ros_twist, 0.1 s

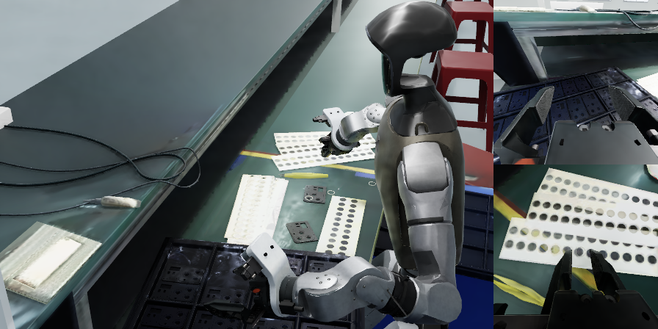R 133 -411 23, 32 -58 -75, -88 -47 -1, 25. L 295 280 152, 88 -36 -31, -37 -93 1, 82. Camera 176 995 764, 10 -87 -49, -99 -12 0

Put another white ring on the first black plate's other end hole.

right_twist: {linear: {x: -0.004, y: 0.004, z: -0.022}, angular: {x: 0.00, y: 0.00, z: 0.00}}
right_gripper: {position: 0.025}
left_twist: {linear: {x: 0.000, y: 0.000, z: 0.000}, angular: {x: 0.00, y: 0.00, z: 0.00}}
left_gripper: {position: 0.082}
